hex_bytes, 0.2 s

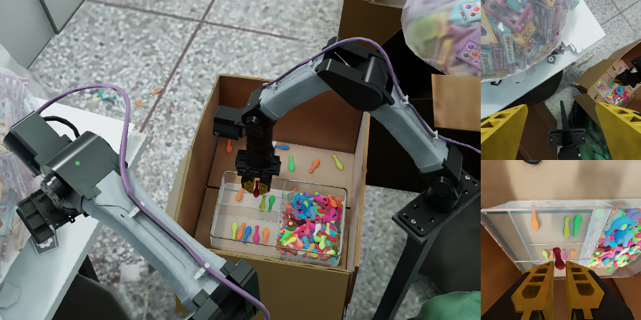R 38 1174 794, -2 98 -21, 98 -1 -18, 12. L -261 792 504, -28 89 37, 78 -2 63, 93. Camera 1094, 0 80 60, 100 0 0

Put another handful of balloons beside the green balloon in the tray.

8247FB8B9800800800FFF800800800800800800000
